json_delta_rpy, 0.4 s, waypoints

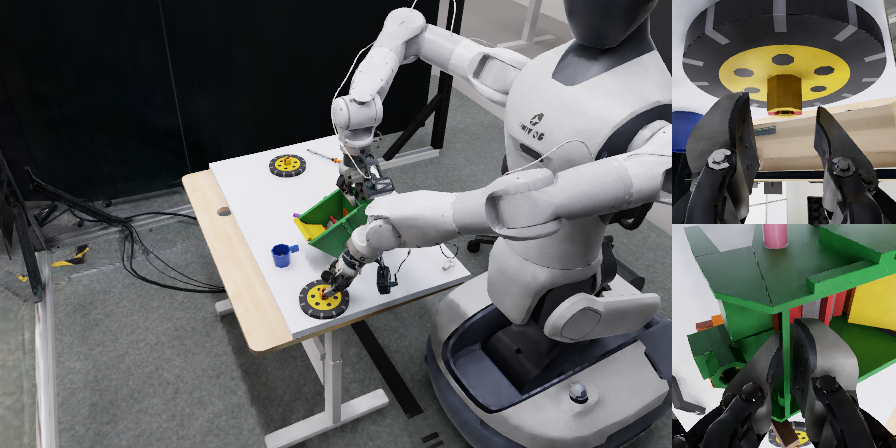R 391 -269 166, 4 7 -100, 100 0 4, 4. L 525 -125 46, 43 -25 -87, 50 87 0, 34. Camera 880 695 971, -32 -71 -63, -91 41 0

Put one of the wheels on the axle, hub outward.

{"right": {"grip": 0.00}, "left": {"position": {"x": 5.0, "y": -4.0, "z": -12.3}, "rotation": {"roll": 0.0, "pitch": 0.2, "yaw": -0.1}}}
